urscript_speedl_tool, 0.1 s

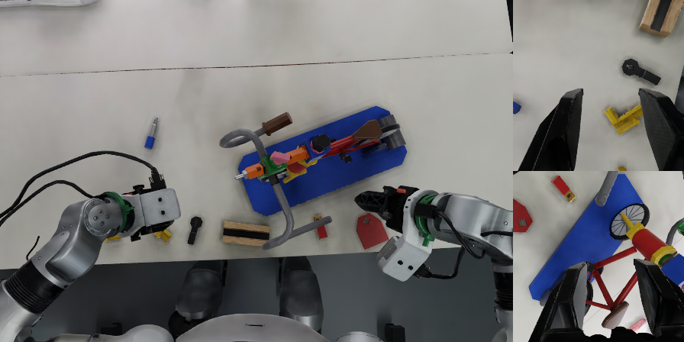R 163 650 45, -45 87 18, -82 -49 31, 33. L -166 745 45, 45 88 15, 23 5 -97, 38. Camera 862, -1 99 15, 100 1 0

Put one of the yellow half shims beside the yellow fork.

speedl(in_tool([0.001, -0.003, -0.004, 0.00, 0.00, 0.00]), a=5) # right
rq_move(148) # right
speedl(in_tool([-0.068, -0.037, -0.017, 0.20, -0.61, 0.10]), a=5) # left
rq_move(134) # left
